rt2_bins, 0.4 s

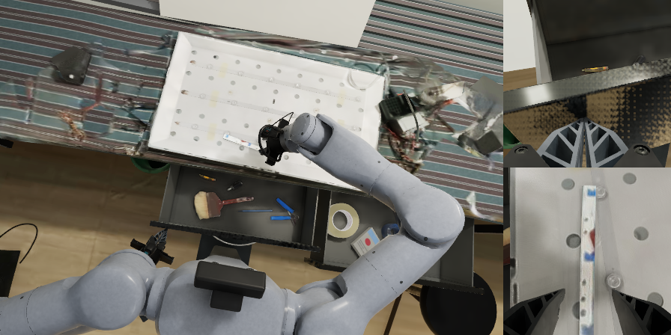R 413 -40 67, 6 41 -91, 99 -14 0, 36. L 90 216 -75, 78 -19 -59, -23 -97 0, 0. Camera 147 26 1015, 19 -5 -98, 18 -98 8

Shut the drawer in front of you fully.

0 128 128 128 128 128 128 137 187 129 128 128 128 128 255
